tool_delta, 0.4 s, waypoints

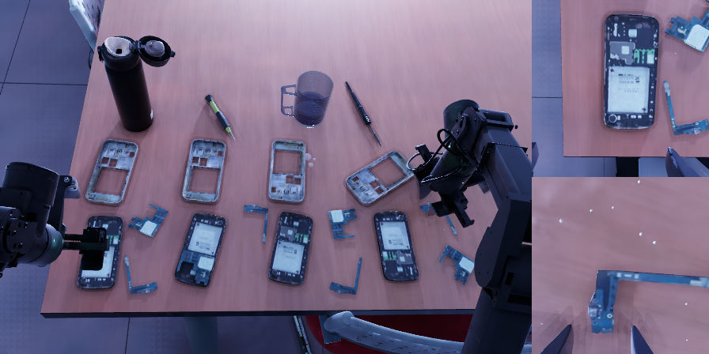R 365 847 459, 0 100 -1, 31 -1 -95, 33. L -263 747 305, 0 95 31, 100 0 -1, 81. Camera 868, 5 86 51, 100 -6 0

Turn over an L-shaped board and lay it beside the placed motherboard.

R501499516501500500499 L500500500500500500501
